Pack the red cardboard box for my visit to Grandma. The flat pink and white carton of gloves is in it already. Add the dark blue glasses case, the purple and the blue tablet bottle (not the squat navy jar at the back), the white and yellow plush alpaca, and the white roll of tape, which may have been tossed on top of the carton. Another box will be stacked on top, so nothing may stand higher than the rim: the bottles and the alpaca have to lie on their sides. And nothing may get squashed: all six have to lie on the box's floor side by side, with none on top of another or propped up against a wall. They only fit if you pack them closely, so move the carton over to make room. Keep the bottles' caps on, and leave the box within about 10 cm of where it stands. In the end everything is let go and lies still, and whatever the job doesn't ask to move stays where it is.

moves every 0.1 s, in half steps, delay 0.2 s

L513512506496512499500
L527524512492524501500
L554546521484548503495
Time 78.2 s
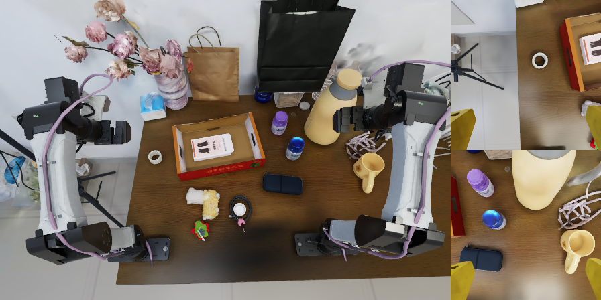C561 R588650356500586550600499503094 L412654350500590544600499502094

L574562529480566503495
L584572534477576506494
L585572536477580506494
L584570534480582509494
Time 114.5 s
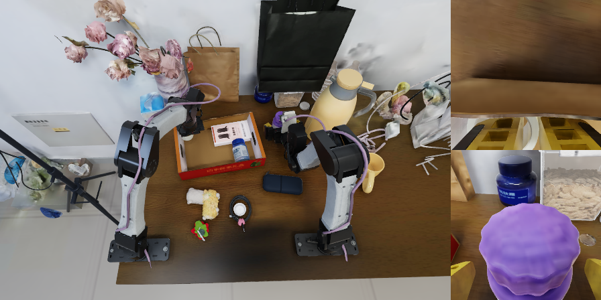C561 R551716405484532593598499518093 L459723397491596528596501528011

R497484510508500504500 L490534484494504502500
R497484510507500502500 L488550479496504501500
R497484510507500502500 L490542482
R497484510507500502500 L495522493
R497484510507500502495 L495518493498502501514
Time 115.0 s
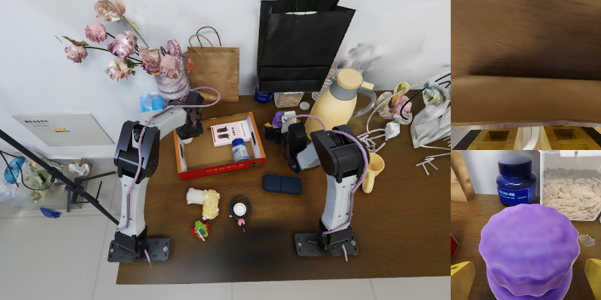C561 R551716405484532593598499517093 L458727395491596527596501527011

R497484510507500502495 L495518493496502501512
R497484510507502502494 L495518491496502499507
R498486507507502502494 L492520488494500502500
R498490505507500502494 L492518488494500502500
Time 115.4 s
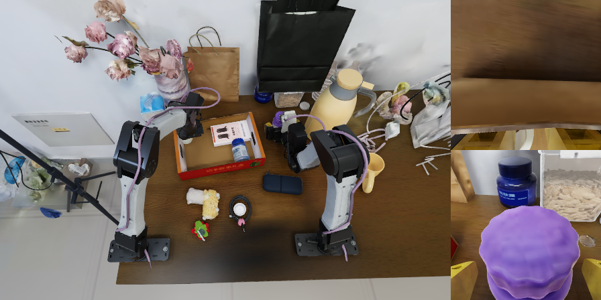C561 R550715405484531594598499517087 L458727396492596529597500526022

R499492503505500502494 L492520488494500502500
R499494503504500501494 L492518488494500502500
R498496501503500501494 L492518488494500502500
R498496501503500501494 L492518488494500502500
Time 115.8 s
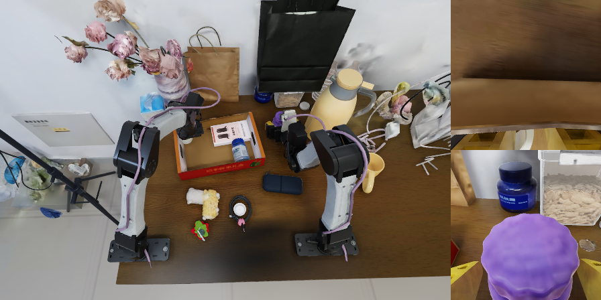C561 R550715406484530594598499517078 L458727396492595529597500526022

R498496501503500501494 L492518488494500502500
R498496501503500501494 L492518488494500502500
R499496503503500501494 L492518488494500502500
R498496501503500501494 L492518488494500502500
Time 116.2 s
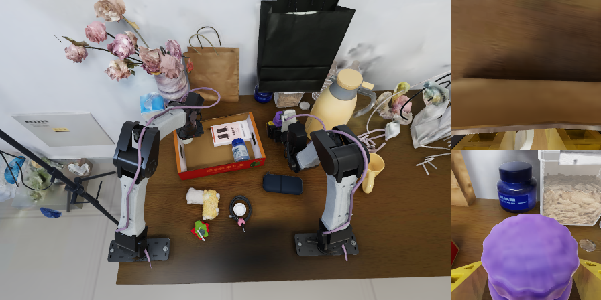C561 R550715406483530594598499517069 L458727396492595529597500526022

R498496501503500501494 L492518488494500502500
R498498501503500501494 L492518488494500500500
R498498501503500501494 L492518488494500500500
R498500501501500502494 L492518488494500502500
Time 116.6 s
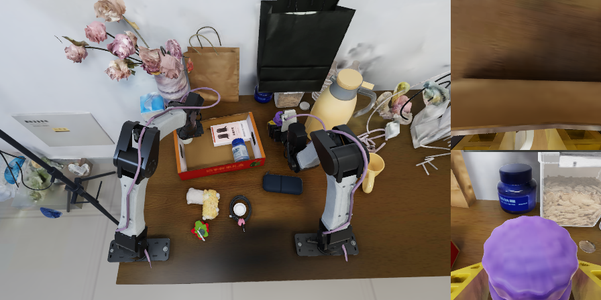C561 R550714406483529594598499517060 L458727396492595529597500526022

R500500500500500500494 L492518488494500502500
R498500501500500500495 L492518488494500500500
R500500500500500500495 L492518488494500500500
R500472500500500500507 L493502486494500502500
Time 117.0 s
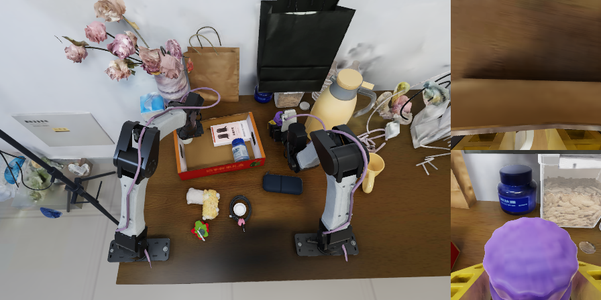C561 R550714406483529594598499518057 L458727396492595529597500526022

R498444501 L493488486494500502500
R497388499 L497452480
R496334501 L501416474
R463312492489500504500 L510364456503500501500
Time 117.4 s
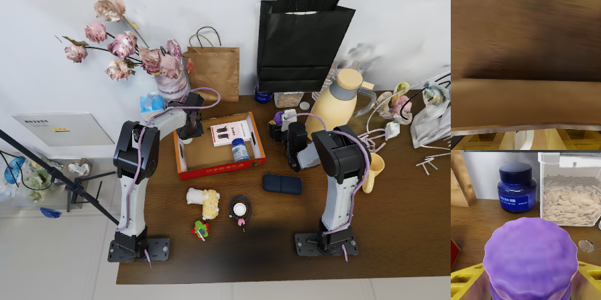C561 R551712405484533593598499518057 L458727396492596528597501526022

R433322479472500506500 L522316448515502499500
R398400451441498506500 L508290433525506491515
R378482424415496505500 L493294413530510487515
R380548407396496501500 L465326394524514485521
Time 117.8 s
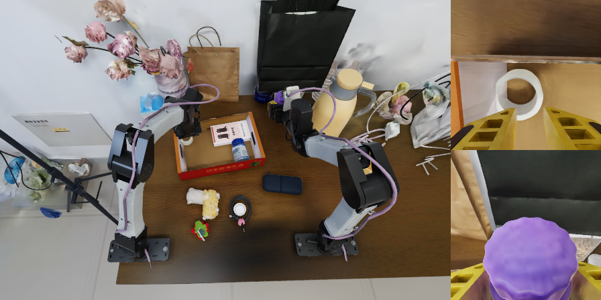C561 R544681407481531593598502519057 L458713390490596526597503525026

R390572399389496497500 L451354384519518483513
R394570397391496496500 L447372387516520479521
R392556394397494498500 L450380388518522479514
R387540389407492501500 L459386389517524477519
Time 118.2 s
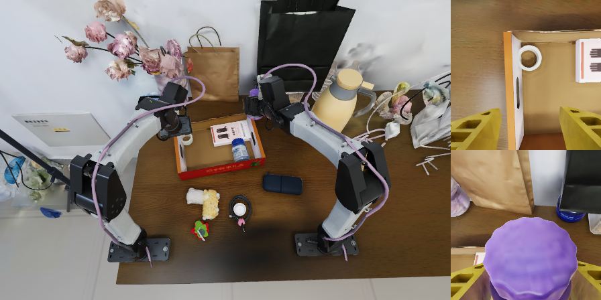C561 R517679399473569567596515524057 L450684372500591541598492519056

R385528386417490504500 L465394389515526478512
R388530387421488505500 L478418412510524481511
R391532390425486503500 L491442431507522485505
R428558409432488499500 L506488458503518490500
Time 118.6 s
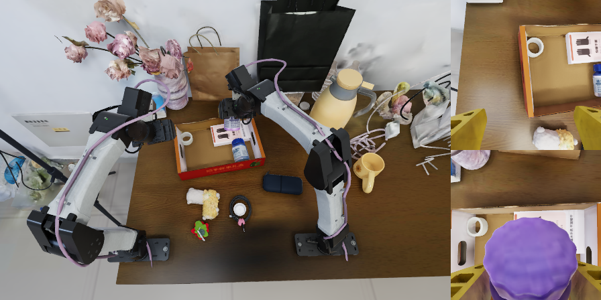C561 R495683388466587535594527523057 L440668357510586549598481512077

R460580423437488495500 L514518474504514492500
R498578435448492491500 L516516484504510494500
R509554454463496492500 L516494497508508493500
R512518468478498497500 L515470507516506492500
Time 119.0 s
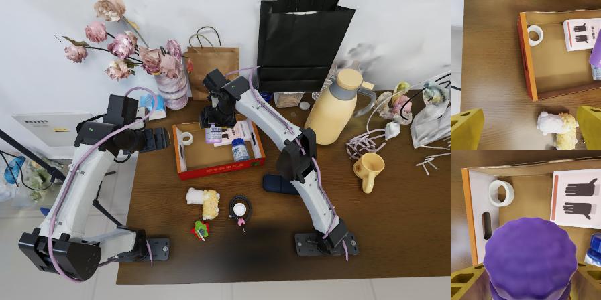C561 R483695380465593507592533522057 L439672351514589543598481508079

R510494480487500500500 L515468507516506492500
R507490485492500501500 L515468505514506493500
R507490485494500500500 L514470504514506493500
R505490485494500500500 L514470504513506493500
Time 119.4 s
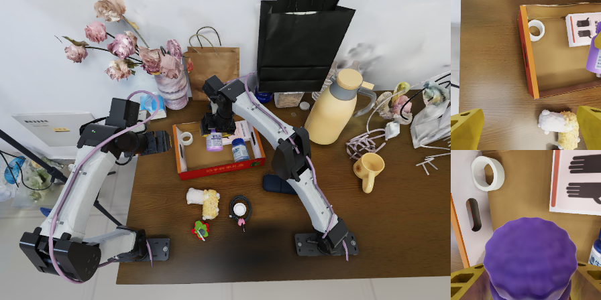C561 R484699378466594500592533520057 L439672352514589544598480508079

R505490485494500500500 L514470504513506493500
R507490485494500500500 L513470502513506493500
R507490485494500500500 L513470502513506493500
R507492485494500500500 L514470504513506493500
R507490485493500498500 L514470504512506492500
R507490485493500498500 L514470504512506492500
R508490487 L513470502513504493500
R506494487 L511470502513504493500
R507498485493500498500 L511470502513504493500
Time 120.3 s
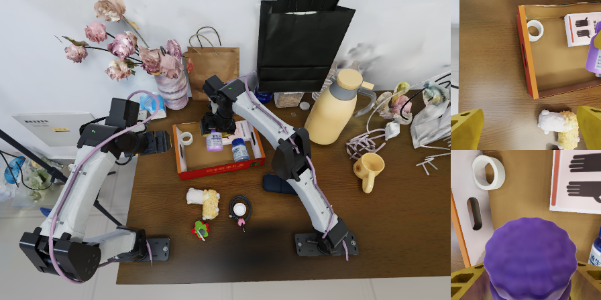C561 R484698378466594500592533520057 L440672352515588544598480507079

R506498487493500498500 L511470502513504493500
R507498485493500498500 L511470502513504493500
R507498485493500498500 L511470502513504493500
R507498485493500498500 L511472502513504493500
R507498485493500498500 L510478503509504495500
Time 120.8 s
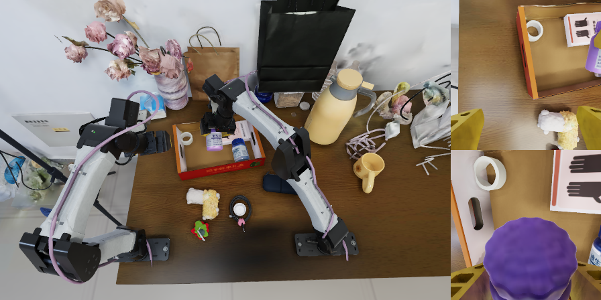C561 R484698378466594500592533520057 L440671351516588545598479506079

R507498485493500498500 L508486506508502497500
R508498487493500498500 L506490506
R507498489 L504490505
R504498492 L501492504
